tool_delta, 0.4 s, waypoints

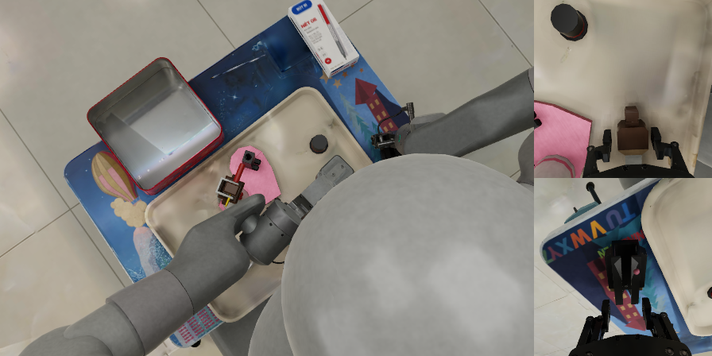R 231 1201 270, -4 96 26, -98 1 -18, 38. L 50 1210 121, 18 96 20, 72 1 -69, 48. Camera 1241, 0 99 16, 100 0 0

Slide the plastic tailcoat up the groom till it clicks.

R503501514500500500501 L496501511499500501499
